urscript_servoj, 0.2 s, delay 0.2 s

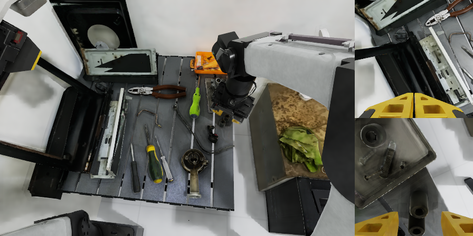R joints 23 117 82 -55 0 49, 346 -82 36, 1 1 -100, -44 -90 -1, 34. L joints 18 80 99 -84 11 42, 281 290 313, 46 -5 -89, -39 -91 -15, 0. Camera 55 2 558, 46 10 -88, 11 -99 -6
servoj([0.4026, 2.0359, 1.4297, -0.9574, 0.0069, 0.8610]) # right
rq_move(163) # right
servoj([0.3201, 1.3901, 1.7201, -1.4653, 0.2005, 0.7263]) # left
rq_move(255) # left

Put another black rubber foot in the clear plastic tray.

servoj([0.4008, 2.0798, 1.4516, -0.9573, 0.0077, 0.8445]) # right
rq_move(204) # right
